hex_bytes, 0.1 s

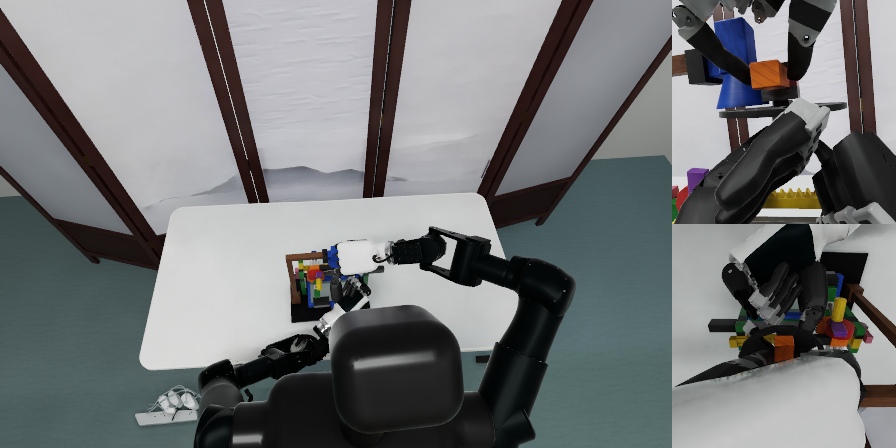R 26 929 507, -8 96 26, -99 -5 -13, 21, tips -18 141 185, -14 179 189, -25 143 149, -46 148 144, -68 151 138. L 21 971 539, -21 -35 91, 96 11 26, 15, tips 45 122 189, 45 179 194, 49 130 149, 69 134 140, 89 138 129. Camera 1182, -1 82 57, 100 1 0

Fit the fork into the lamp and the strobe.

7FC80075F800800800B368008008008008008008008008008008008008008008008068047FC800800800FFF800800800800800800800800800800800800800800800
